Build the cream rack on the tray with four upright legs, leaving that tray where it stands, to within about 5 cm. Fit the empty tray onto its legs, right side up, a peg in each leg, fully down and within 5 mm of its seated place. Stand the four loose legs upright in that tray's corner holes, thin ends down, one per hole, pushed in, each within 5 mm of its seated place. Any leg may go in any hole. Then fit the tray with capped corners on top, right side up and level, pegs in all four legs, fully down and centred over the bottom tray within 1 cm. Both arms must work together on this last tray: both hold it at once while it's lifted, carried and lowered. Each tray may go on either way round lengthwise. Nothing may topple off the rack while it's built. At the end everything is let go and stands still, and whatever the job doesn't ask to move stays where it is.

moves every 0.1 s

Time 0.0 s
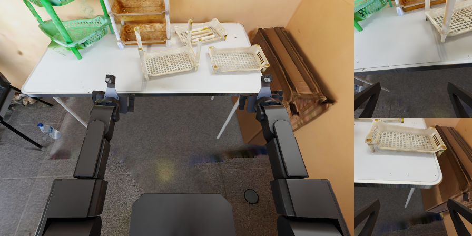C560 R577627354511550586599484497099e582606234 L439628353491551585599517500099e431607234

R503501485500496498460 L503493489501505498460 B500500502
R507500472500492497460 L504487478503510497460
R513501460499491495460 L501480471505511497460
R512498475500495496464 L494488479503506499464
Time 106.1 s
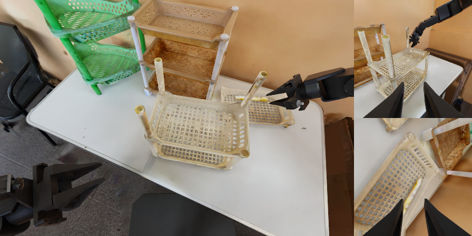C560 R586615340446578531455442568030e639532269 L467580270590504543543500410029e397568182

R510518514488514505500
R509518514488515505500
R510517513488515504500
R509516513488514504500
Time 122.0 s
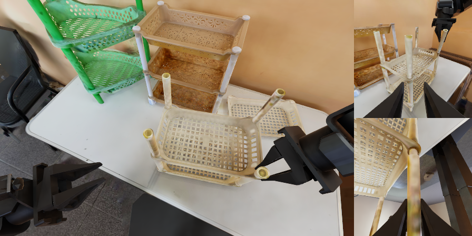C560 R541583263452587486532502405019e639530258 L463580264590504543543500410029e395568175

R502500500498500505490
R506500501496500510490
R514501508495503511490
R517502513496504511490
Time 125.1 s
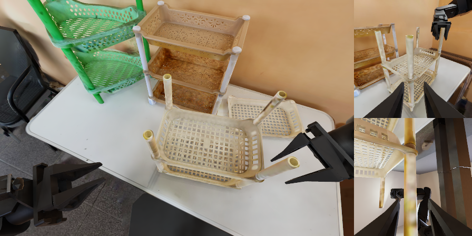C560 R552580265423558473532498405042e645526241 L463580264590504543543500410029e395568175

R536483521498514497500
R526497520496519495500
R517506510493518497500
R516511508492518497500
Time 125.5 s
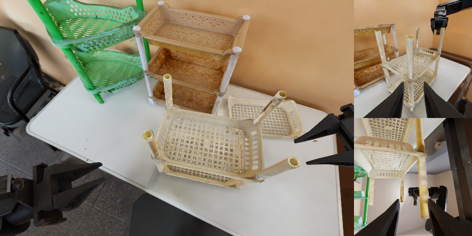C560 R562577273421561490508494401042e647516232 L463580264590504543543500410029e395568175

R520515508490518496500
R521516510491518497500
R524519513491519497500
R527520512490518496500
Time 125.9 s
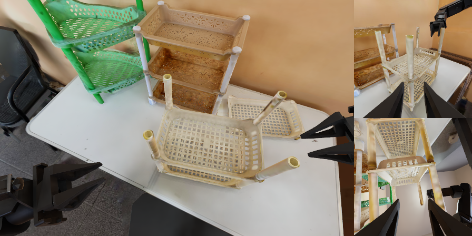C560 R570582278423563503483483403042e647513228 L463580264590504543543500410029e395568175

R529521514491518496500
R531522515492518497500
R521516507494511498500
R521516508494511498500
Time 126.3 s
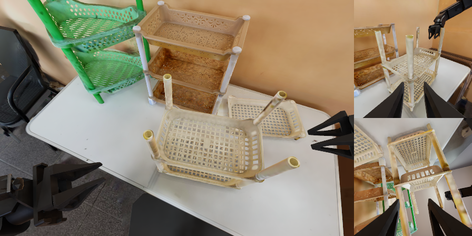C560 R579588284427567512465478409042e647511228 L463580264590504543543500410029e395568175

R523518513493515498500
R522518509494512497500
R522518508494511497500
R524520512493514498500
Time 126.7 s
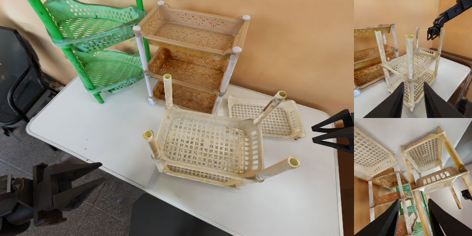C560 R587593290432570521447473419042e647512228 L463580264590504543543500410029e395568175

R522518510494512498500
R522520510494511498500
R521521513493513499500
R519520511494511498500
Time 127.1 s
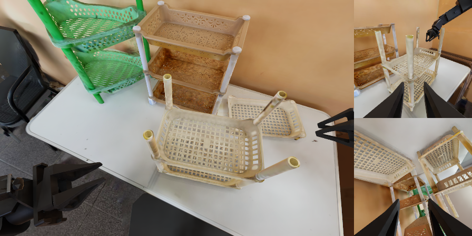C560 R597599296439574528433470432042e647513229 L463580264590504543543500410029e395568175

R519520510494512498500
R522522513493514498500
R517521509494510499500
R518521510494511499500
